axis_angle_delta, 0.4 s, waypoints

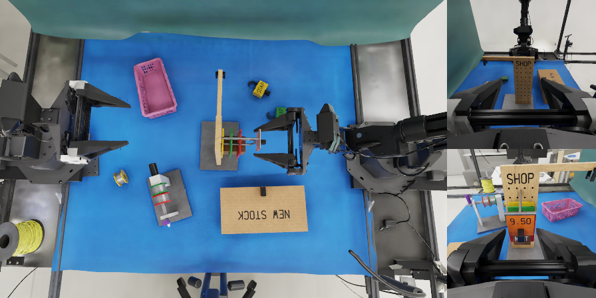R 1 -102 173, 0 99 -14, 100 0 -2, 51. L 4 179 291, 2 -100 -6, -100 -2 1, 65. Camera -132 -15 771, 19 0 -98, 2 -100 1

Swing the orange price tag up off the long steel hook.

right position: 0.0 0.0 0.0; rotation: 0.96 0.18 -0.21 0.2; gripper: 3.7
left position: 0.0 0.0 0.0; rotation: 0.51 -0.86 -0.11 0.1
